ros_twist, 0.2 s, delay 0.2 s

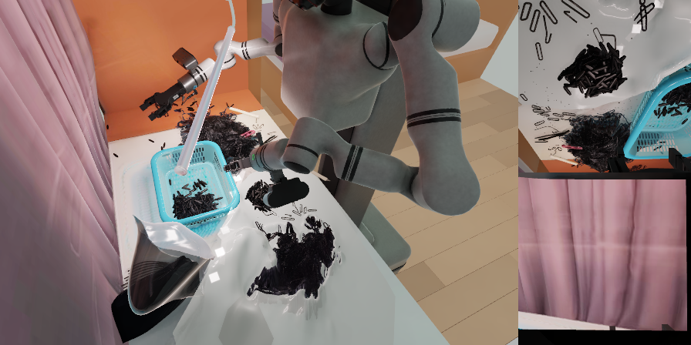R 417 -338 132, 92 23 -30, 24 -97 0, 62. L 238 22 141, 11 -70 -71, 99 7 8, 61. Camera 432 568 707, -29 -63 -72, -91 41 1

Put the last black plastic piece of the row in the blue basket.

finished: true
